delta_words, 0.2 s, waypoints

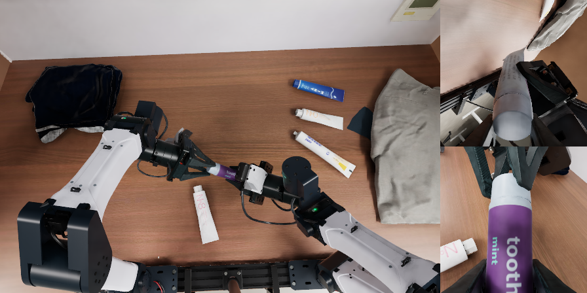R 28 656 177, -85 37 37, 30 -22 93, 30. L -35 625 187, 87 47 -15, 47 -71 52, 27. Camera 796, -1 93 36, 100 1 0

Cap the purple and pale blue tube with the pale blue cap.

R near 1 tipnear 1 close 19 L right 2 down 2 tipaway 11 cw 7 tipright 4 close 11
